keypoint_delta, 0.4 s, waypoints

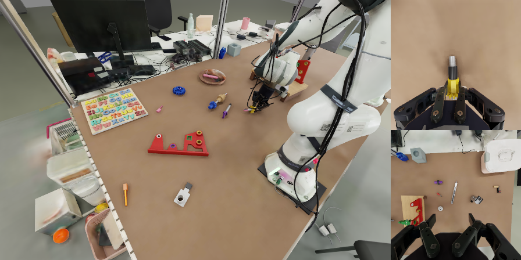R 881 185 1415, 3 100 2, 81 -4 59, 88. L 408 644 743, -16 99 -3, 31 2 -95, 30. Camera 669, 5 76 65, 100 -7 0

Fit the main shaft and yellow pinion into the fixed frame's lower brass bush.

L510449507489500530507500474
